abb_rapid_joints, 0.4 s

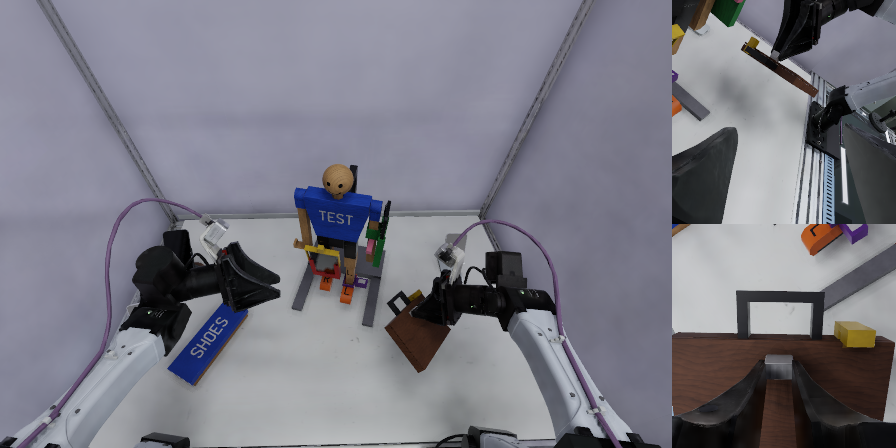R joints -8 70 56 -44 -56 -24, 267 -209 199, 42 78 -46, 68 -61 -42, 20. L joints -8 69 46 25 68 -39, 264 102 315, 25 -97 3, -79 -19 59, 77. Camera -79 -18 836, 69 -1 -72, -2 -100 0
T_ROB_R: MoveAbsJ [-7.5,69.9,55.6,-43.6,-56.1,-24.2], vmax, fine, tool0;
T_ROB_R: g_MoveTo 19.7;
T_ROB_L: MoveAbsJ [-8.2,68.6,46.5,24.7,67.5,-38.9], vmax, fine, tool0;
T_ROB_L: g_MoveTo 77.1;

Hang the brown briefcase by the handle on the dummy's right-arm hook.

T_ROB_R: MoveAbsJ [2.3,61.9,46.8,-10.5,-64.0,11.0], vmax, fine, tool0;
T_ROB_R: g_MoveTo 8.0;
T_ROB_L: MoveAbsJ [-13.9,79.7,46.1,64.9,68.4,-67.4], vmax, fine, tool0;
T_ROB_L: g_MoveTo 76.5;
